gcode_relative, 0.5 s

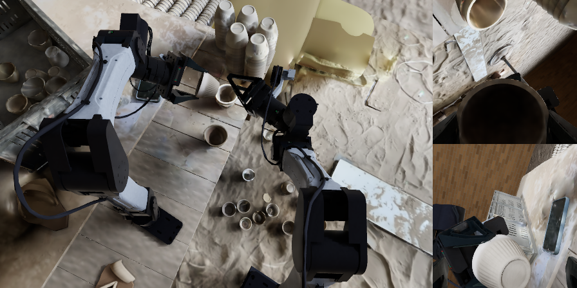R 386 165 188, 15 99 0, 31 -4 -95, 92. L 339 250 183, 49 -66 -57, 79 6 60, 68. Camera 48 13 785, 28 17 -94, 53 -85 0

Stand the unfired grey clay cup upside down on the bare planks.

T1 G91 G1 X2.4 Y24.2 Z-4.1 A4.3 B-0.5 C2.0 S86.0
T2 G91 G1 X6.5 Y28.8 Z19.0 A-13.1 B4.1 C8.3 S64.4
